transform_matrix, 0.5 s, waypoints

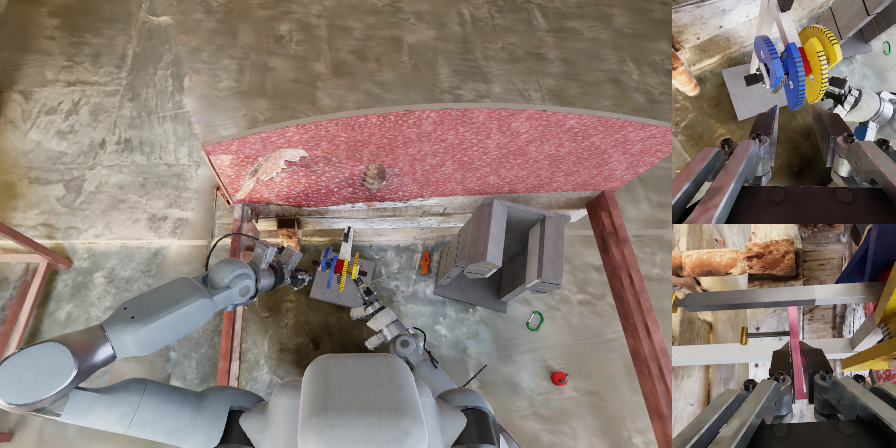R 430 -29 307, 85 52 0, 0 0 100, 8. L 369 98 497, 29 -50 -82, -55 -78 29, 29. Camera 53 30 1549, 40 -1 -91, -1 -100 0
right matrix: -0.520 -0.001 0.854 0.430 0.854 0.004 0.520 -0.029 -0.004 1.000 -0.001 0.307; gripper: 0.008
left matrix: 0.784 -0.550 0.288 0.369 -0.366 -0.784 -0.502 0.098 0.501 0.288 -0.816 0.497; gripper: 0.029

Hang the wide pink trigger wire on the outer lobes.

right matrix: -0.514 -0.002 0.858 0.429 0.858 0.004 0.514 -0.030 -0.004 1.000 -0.001 0.320; gripper: 0.000
left matrix: 0.784 -0.549 0.288 0.369 -0.365 -0.784 -0.502 0.098 0.502 0.288 -0.816 0.497
